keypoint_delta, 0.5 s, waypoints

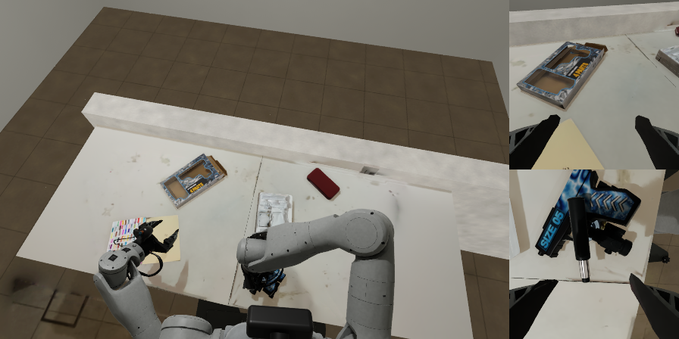R -8 1057 147, -8 100 -6, -12 -7 -99, 82. L -326 1021 307, 38 59 71, 89 -2 -46, 82. Camera 1173, 1 88 48, 100 -1 0

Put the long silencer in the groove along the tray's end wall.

R521506504514495514528508512
